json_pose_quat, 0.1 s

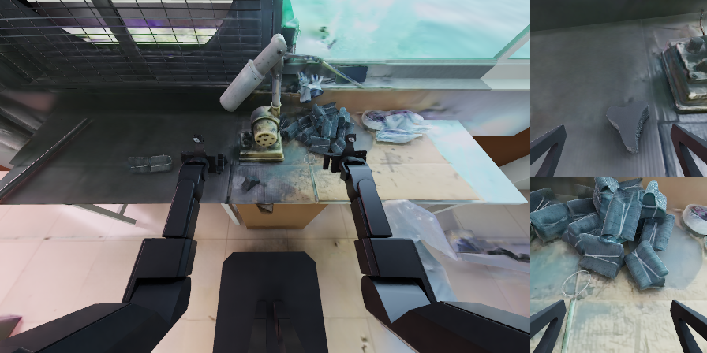R 608 -274 145, 84 -10 -53, -3 -99 14, 99. L 609 258 141, 84 7 -54, 1 -99 -12, 99. Base. Camera 219 26 655, 49 0 -87, -1 -100 0
{"right": {"position": [0.608, -0.274, 0.145], "rotation": [0.069, 0.874, 0.020, 0.480], "gripper": 0.099}, "left": {"position": [0.609, 0.258, 0.141], "rotation": [0.056, -0.878, 0.025, -0.475], "gripper": 0.099}, "base": [0.000, 0.000, 0.000]}

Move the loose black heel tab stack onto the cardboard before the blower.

{"base": [0.010, -0.002, -0.001]}
